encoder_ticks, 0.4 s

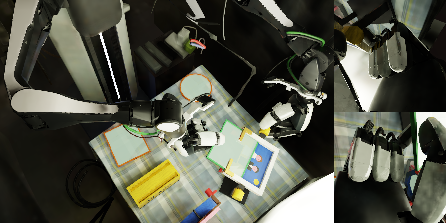R joints 1 -88 78 1 -74 106, 503 41 149, 87 39 -29, 26 12 96, 6, tips 45 87 64, 45 56 69, 24 75 6, 38 73 -9, 50 73 -26. L joints 15 -78 129 -31 60 14, 553 179 121, 20 -97 -11, 43 19 -88, 25, tips 38 -97 71, 39 -45 74, 23 -73 11, 38 -72 -3, 48 -73 -18. Camera 631 -245 924, -34 26 -90, 61 79 0
2057,1042,2933,2059,1205,3252,6,45,87,64,45,56,69,24,75,6,38,73,-9,50,73,-26,2215,1162,3512,1690,2729,2207,25,38,-97,71,39,-45,74,23,-73,11,38,-72,-3,48,-73,-18

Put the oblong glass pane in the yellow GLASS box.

2083,1156,2757,2052,1182,3309,0,45,87,64,45,56,69,24,75,6,38,73,-9,50,73,-26,2215,1162,3512,1690,2729,2207,0,38,-97,71,39,-45,74,23,-73,11,38,-72,-3,48,-73,-18
